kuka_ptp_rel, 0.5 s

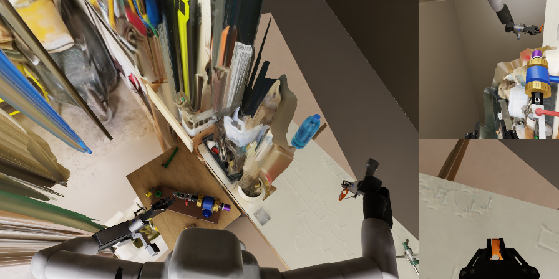R joints 55 76 -69 -58 115 52 -26, 422 -651 44, 25 -18 -95, -59 -81 -1, 14. L joints -22 75 87 -98 50 -9 80, 283 184 181, 51 -76 39, 18 -36 -92, 38. Camera 37 12 1202, 47 2 -88, 5 -100 1

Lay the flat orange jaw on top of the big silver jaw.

R: PTP_REL {A1 1.10, A2 2.67, A3 1.02, A4 -5.13, A5 2.78, A6 1.71, A7 -1.90}
R: GRIP(0.0)
L: GRIP(38.2)
